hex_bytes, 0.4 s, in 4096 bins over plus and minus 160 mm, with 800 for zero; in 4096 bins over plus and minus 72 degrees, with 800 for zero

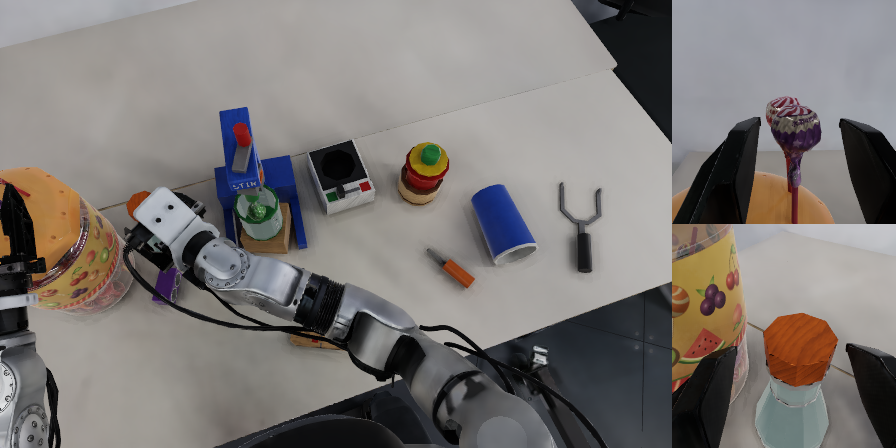R -254 559 256, -78 25 57, 59 1 80, 61. L -342 395 196, -16 -32 93, 99 -4 16, 43. Camera 680, 0 92 40, 100 0 0

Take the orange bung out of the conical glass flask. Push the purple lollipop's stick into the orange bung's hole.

7F87F78827FD7FC7FC4997FF8028118048047F8814
